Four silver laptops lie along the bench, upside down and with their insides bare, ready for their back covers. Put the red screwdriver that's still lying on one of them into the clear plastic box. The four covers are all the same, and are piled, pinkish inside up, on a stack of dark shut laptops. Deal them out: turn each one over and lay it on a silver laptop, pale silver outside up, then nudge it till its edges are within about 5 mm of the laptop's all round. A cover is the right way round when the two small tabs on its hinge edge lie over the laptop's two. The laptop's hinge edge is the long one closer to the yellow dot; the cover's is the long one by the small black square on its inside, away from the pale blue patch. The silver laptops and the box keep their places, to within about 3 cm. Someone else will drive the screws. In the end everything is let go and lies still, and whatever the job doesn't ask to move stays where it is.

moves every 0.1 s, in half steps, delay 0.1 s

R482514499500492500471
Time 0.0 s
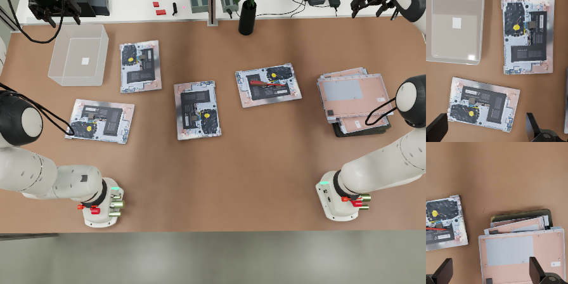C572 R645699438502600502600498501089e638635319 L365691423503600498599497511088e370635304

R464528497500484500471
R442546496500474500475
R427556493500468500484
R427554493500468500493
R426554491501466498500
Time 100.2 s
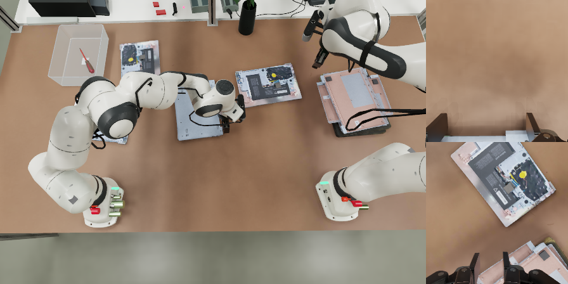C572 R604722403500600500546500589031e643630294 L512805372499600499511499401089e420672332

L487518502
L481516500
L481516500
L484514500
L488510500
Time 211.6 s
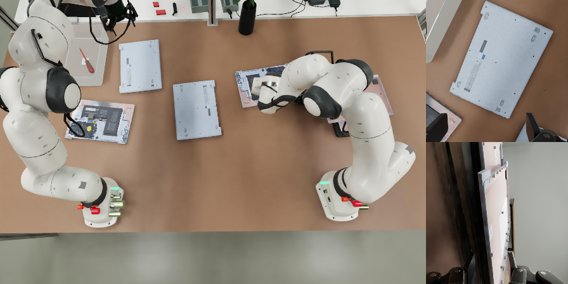C572 R635785395598514487514401496042e595674348 L401732453500600496584502554088e380652336

R526510495496498507500
R526510495498498508500
R526510495498498508500
R521510496498498508500
R516510496498498508500
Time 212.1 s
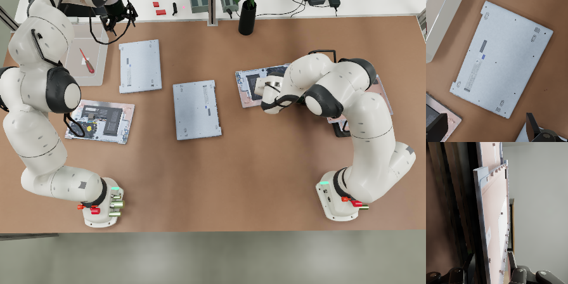C572 R639785394598514487514401497042e596673348 L401732453500600496584502554088e380652336

R511510497498498508500
R508510498498498508500
R507510497498498508500
R505510499498498508500
R507512500498498508500
R507512500499498506500
R508512498499498506500
R508512498497498505500
R508512498499498506500
R505512499499498506500
R505512499499498506500
R505512499499498506500
R505512499499498506500
R505512499499498506500
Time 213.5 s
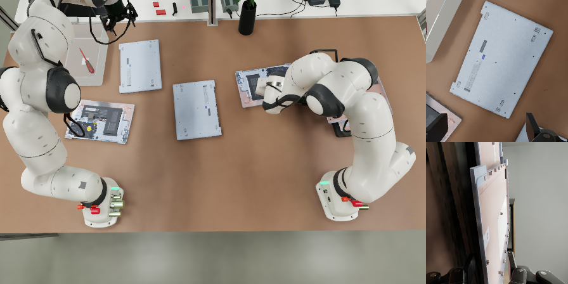C572 R640785394598515487515401497042e596672348 L401732453500600496584502554088e380652336

R505508499497498505500
R505504499
hold
hold
hold
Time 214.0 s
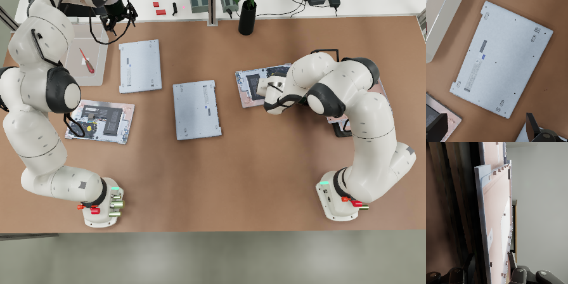C572 R641786394598517488516401497042e597671348 L401732453500600496584502554088e380652336

hold
hold
hold
hold
hold
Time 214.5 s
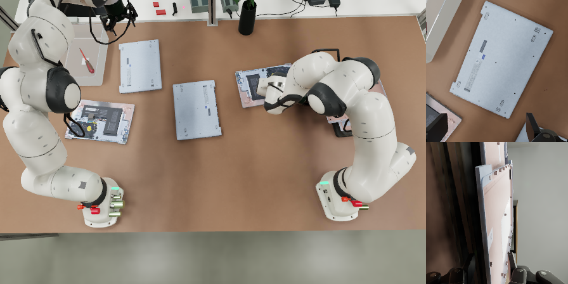C572 R641786394598517488517401498042e597671348 L401732453500600496584502554088e380652336

hold
hold
R500500500500500500460
R500500500500500500460
R500500500500500500461
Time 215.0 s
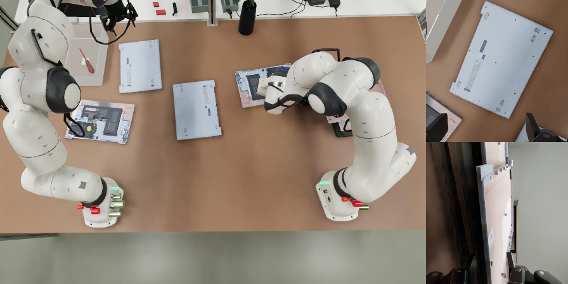C572 R641786394598517488517402498035e598671348 L401732453500600496584502554088e380652336

R500500500500500500470
R500500500500500500480
R500500500500500500489
R500500500502500501491
R500500500502500501492
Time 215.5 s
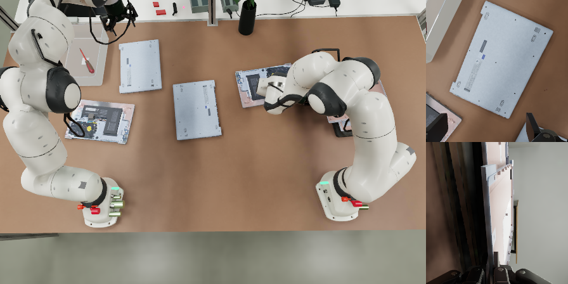C572 R641786394598518488518402499009e598671348 L401732453500600496584502554088e380652336

R500500500502500501492
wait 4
R500484500500500493492
R500468500499500486492
R500442500498500476492
R497418501496500467492
R490398501497500466492
R482388503496500467492
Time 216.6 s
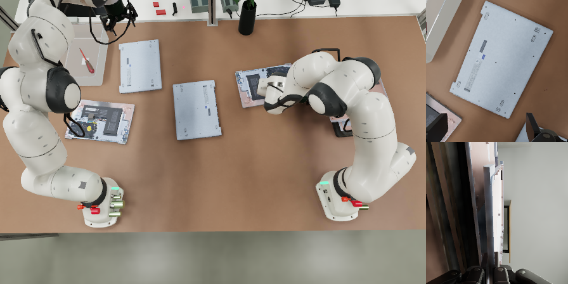C572 R642781393599511488511401499009e598670347 L401732453500600496584502554088e380652336

R481382508496500491492
R483380509496500511492
R487366513493500531492
R494350510493500543492
R496344511492500551492
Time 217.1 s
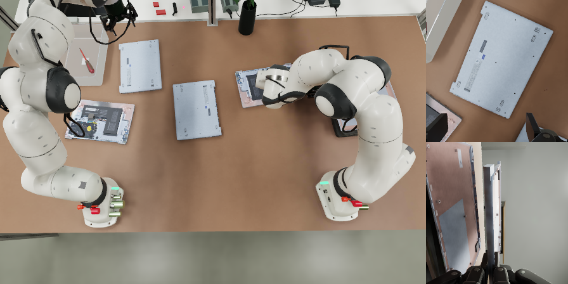C572 R638764396599512488512401501009e601661341 L401732453500600496584502554088e380652336

R496344511492500556492
R491348511490500559492
R485356514490500559492
R477366519488500558492
R470376526488498558492
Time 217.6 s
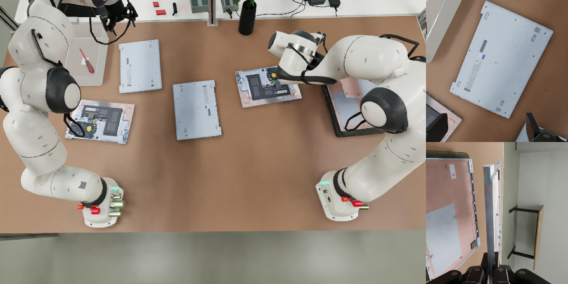C572 R636732403587547489548412505009e620639322 L401733453500600496584502554088e380652336

R463386538488498558492
R460392548488498558492
R455400555487498557492
R452406560487498557492
R449414565487496557492
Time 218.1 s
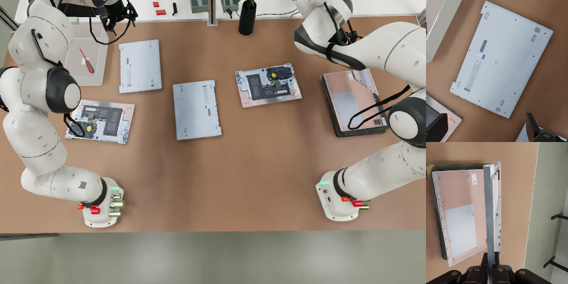C572 R632713409568572489573433509009e629634312 L401733453500600496584502554088e380652335

R447420566487496557492
R445428565485496556492
R443434564485496556492
R439446563483494555492
R439456563481494554492
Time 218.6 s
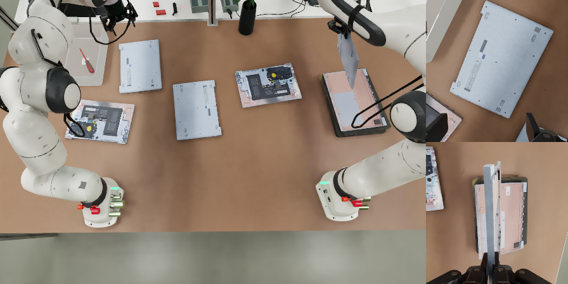C572 R625698418538592488592464513009e631634315 L401732453500600496584502554088e380652335

R437468562481492554492
R436476560481492554492
R437486555483492555492
R439492552484490554492
R440502546486490555492
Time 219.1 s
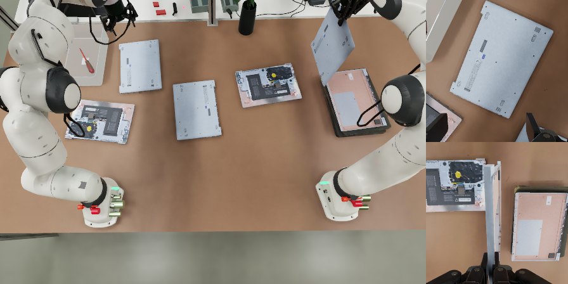C572 R617692427501598482599502517009e632638325 L401732453500600496584502554088e380652335

R440510541485490556492
R440522534485490556492
R442532531487488557492
R443546524487488557492
R444556520487490557492
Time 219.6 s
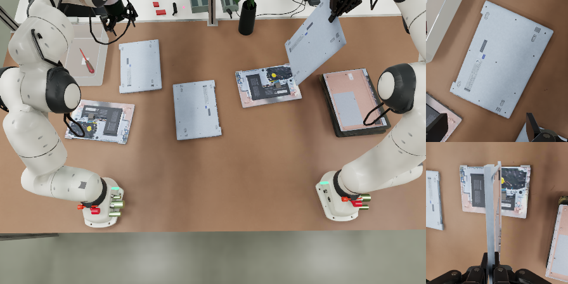C572 R609696432469592476591536519009e635643334 L401732453500600496584502554088e380652335

R445572514486490559492
R447584510487490560492
R454566510491492546492
R457572509494494541492
R457574509494496541492
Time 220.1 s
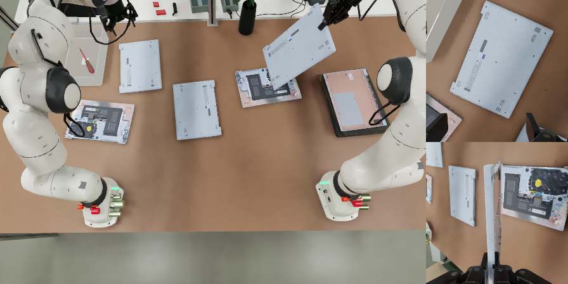C572 R605708433446578468577561518009e638646340 L401732453500600496584502554088e380652335

R455572508494496541492
R461582507494496541492
R464590509494498541492
R464594509494498541492
R468570511496498535492
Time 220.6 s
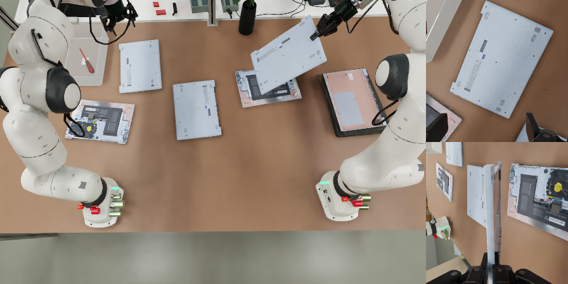C572 R602723432432564465563576516009e640650345 L401732453500600496584502554088e380652335

R468570511497498533492
R469572512497498533492
R468580514496498535492
R471566513496500530492
R473572514496500530492
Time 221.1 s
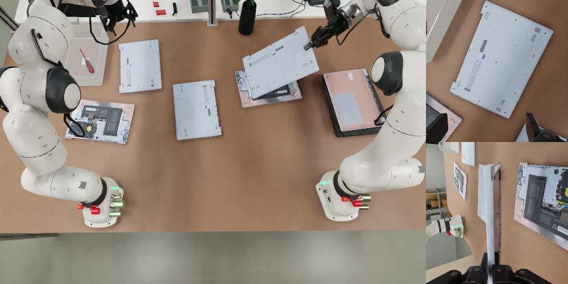C572 R600738432423552462550585514009e642657351 L401732453500600496584502554088e380652335

R475576515498500531492
R475582515497500533492
R476566516497500528492
R478572517497500528492
R479574520499498529492
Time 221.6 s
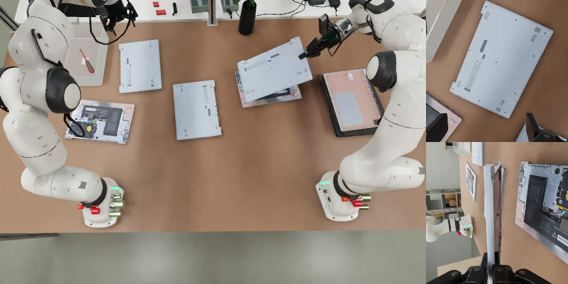C572 R599752431417540462539592511009e645666358 L401732453500600496584502554088e380652335

R480572521498498531492
R480566521497498528492
R485556517496498526492
R489544514498498522492
R490530513499496518492
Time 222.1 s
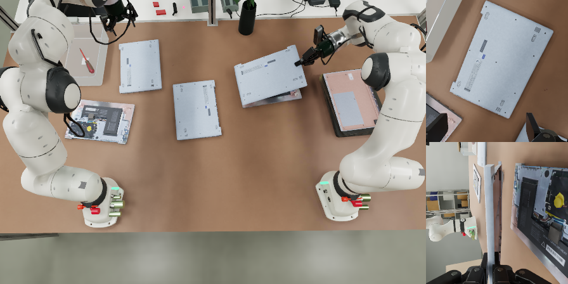C572 R598766432413531462530595510009e648677364 L401732453500600496584502554088e380652335

R491520511500496516492
R489512510500496516492
R491508507500496516492
R493508503499498513492
R496508502499498513492
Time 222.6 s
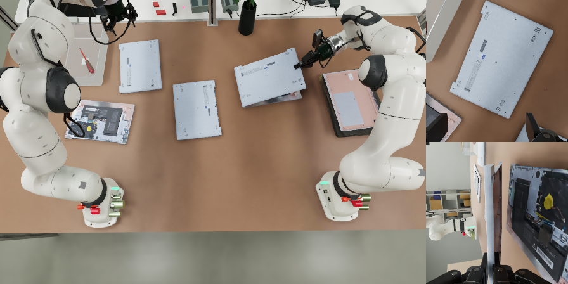C572 R600772432412529462527596510009e649682366 L401732453500600496584502554088e380652335

R497508501499498513492
R495506501499496513492
R492502502498496511492
R489498503498496511492
R487496502498496511492
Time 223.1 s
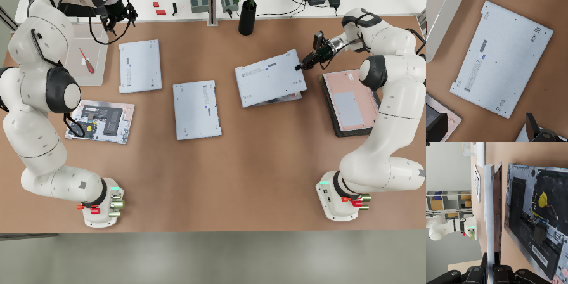C572 R601774432412528462527596510009e650683367 L401732453500600496584502554088e380652335

R487494502498496511492
R487494502498496511492
R487494502498496511492
R487494502498496511492
R487494502498496511492
R488498504499498509492
R490502505500498507492
R492502505
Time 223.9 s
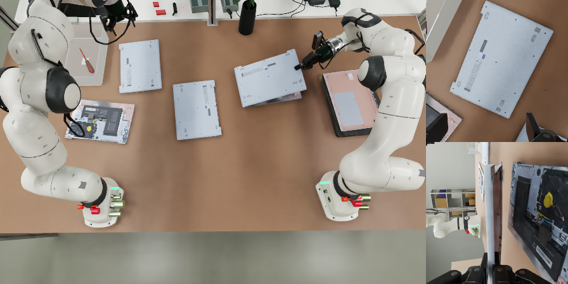C572 R600773431412525461523597509008e650685367 L401732453500600496584502554088e380652335

R495500504
R495498504
R495498504
R495498501
R495498501
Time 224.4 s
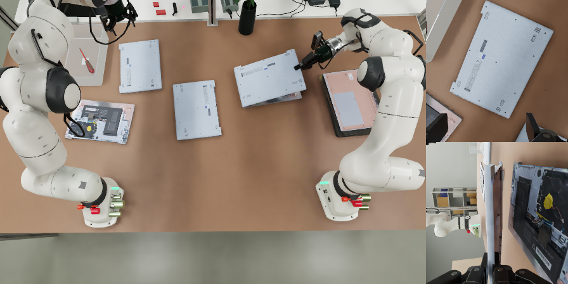C572 R600773432412524460522597510008e650686368 L401732453500600496584502554088e380652335

R495498501
R495498501
R495498501
R495498501
R495500501
R495500501
R496500500
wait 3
R499510502
R502522501
R505536503
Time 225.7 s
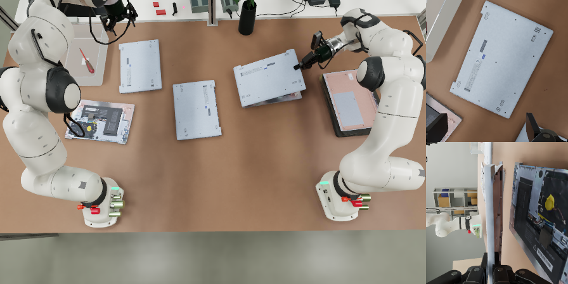C572 R600773432411524460522597510008e650687368 L401732453500600496584502554088e380652335

R509548505
R515556507
R522560511
R523556512
R526550511
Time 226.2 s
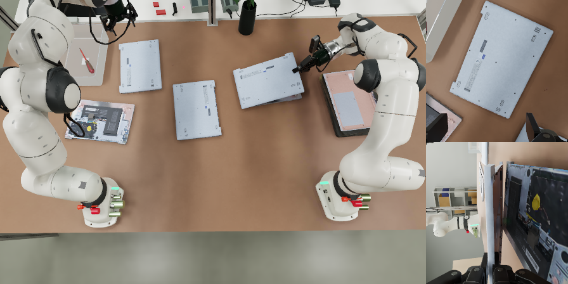C572 R600781432411523460521597509008e651693369 L401732453500600496584502554088e380652335

R523538509
R520528510
R518524509506500490522
R518524509509500482522
R520528510514500473521
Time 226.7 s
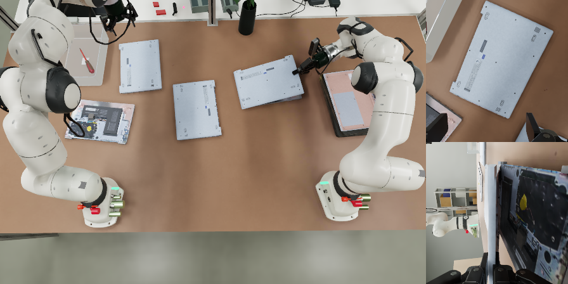C572 R601785433411522460520598509014e651698370 L401732453500600496584502554088e380652335

R519532504516500465512
R519534500519498457500
R520532493519498453500
R533530492518498450500
R547528491519498453500
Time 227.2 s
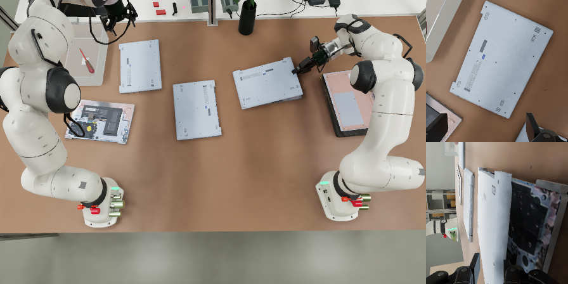C572 R603791436417541464538591517031e648693370 L401732453500600496584502554088e380652335

R564520494515498463500
R576516497509500473500
R588500501507500481500
R596488506504500486500
R579450505505500484500
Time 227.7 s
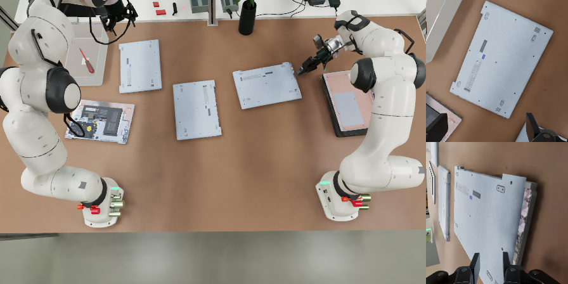C572 R612793438423554466549584522031e645685368 L401732453500600496584502554088e380652335

R557412502503498483500
R518386490505498468540
R485374479507500453540
R452380464509502442540
R431390452511504434540
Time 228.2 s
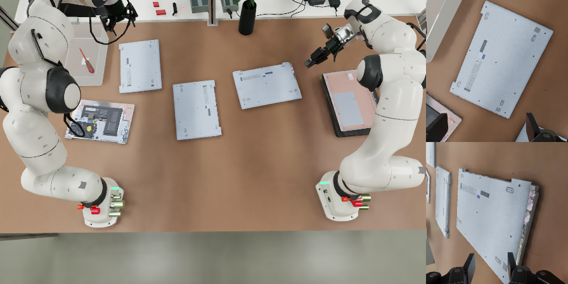C572 R615775441431565468559576526051e642674362 L401732453500600496584502554088e380652335

R416404438512506433537
R415414432514508434528
R416422431516510435519
R419426433516510438510
R428432441519510441500
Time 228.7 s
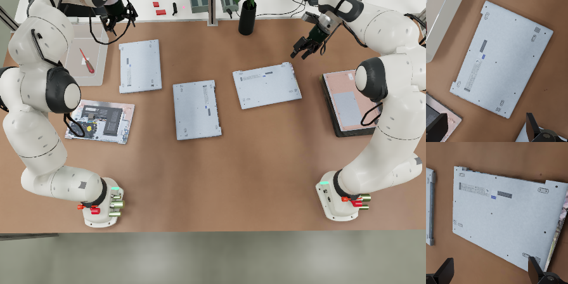C572 R595759435457586473581550530088e628653346 L401732453500600496584502554088e380652335

R438434449520510447500
R460448462520510456500
R477458472517510464500
R504476486513510475500
R519492495509508485500
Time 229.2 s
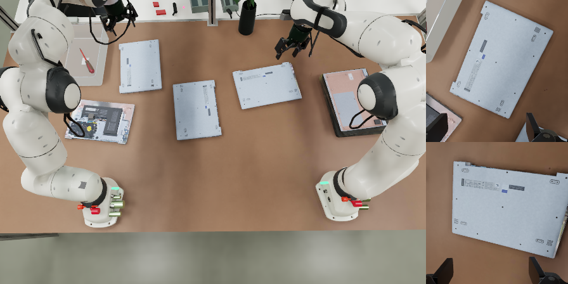C572 R579747427481596480592525531088e621644332 L401732453500600496584502554088e380652335

R528502503509506489500
R530506504508506491500
R526506504509504493500
R520504502509504493500
R518502501509504493500
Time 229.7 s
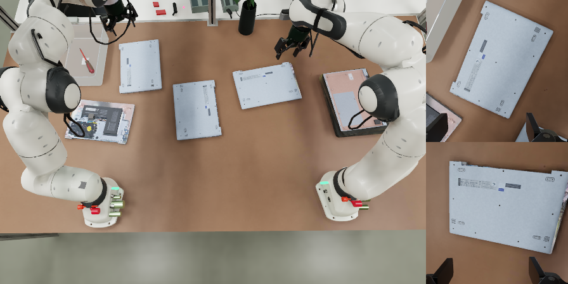C572 R580746427483597481593522530088e621643331 L401732453500600496584502554088e380652335

R518502501509504493500
R518502501509504493500
R518502501509504493500
R518502501509504493500
R518500501509504493500
R514500499508502495500
R509498496
R507498497
